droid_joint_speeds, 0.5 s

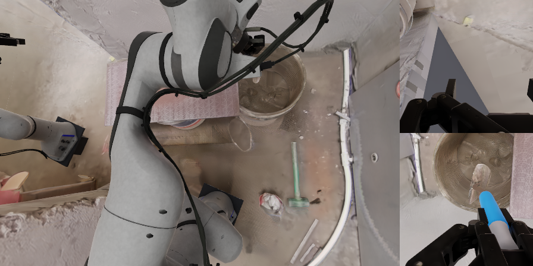R joints -13 -22 22 -116 -5 110 -11, 507 -412 600, 27 -18 -95, -30 92 -26, 23. L joints 4 -63 7 -161 2 127 7, 350 529 515, 48 -1 -88, 0 100 -1, 89. Camera 216 -520 1168, 7 24 -97, 38 -90 -20

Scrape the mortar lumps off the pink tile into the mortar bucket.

[-0.11, 0.21, -0.20, 0.22, 0.18, -0.17, -0.10, 1.00, 0.00, 0.00, 0.00, 0.00, 0.00, 0.00, 0.00, 0.00]
